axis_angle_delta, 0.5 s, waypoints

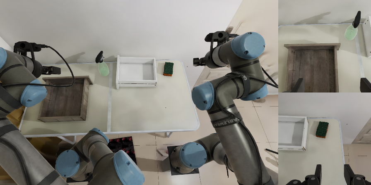R 375 -358 440, 51 1 -86, -1 -100 -2, 39. L 376 356 435, 50 1 -87, -2 -100 -2, 87. Camera -84 -40 1028, 48 -2 -88, -6 -100 -1

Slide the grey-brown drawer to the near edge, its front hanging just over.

right position: -0.2 0.0 0.0; rotation: 0.45 0.16 -0.88 0.8; gripper: 3.9
left position: -0.6 5.4 -10.5; rotation: -0.39 0.24 0.89 30.9
